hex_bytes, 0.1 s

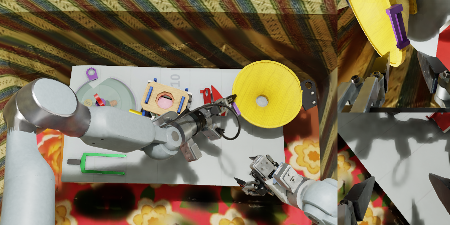R 209 1191 168, -45 81 37, 63 0 78, 72. L 181 1218 382, 68 48 55, -58 82 0, 36. Camera 1316, 0 96 27, 100 0 0

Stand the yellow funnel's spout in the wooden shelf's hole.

8008008008008008004A580080381D7FD7FF7F6A3E
